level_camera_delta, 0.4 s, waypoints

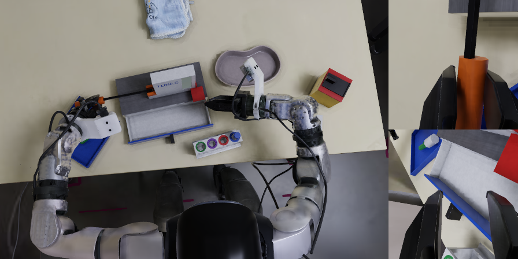R 42 811 187, -93 34 15, 37 81 46, 28. L -243 847 201, 24 66 71, 15 70 -70, 18. Camera 921, 0 99 15, 100 0 0

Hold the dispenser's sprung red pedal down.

R472510525471523524501 L500500500500500500482
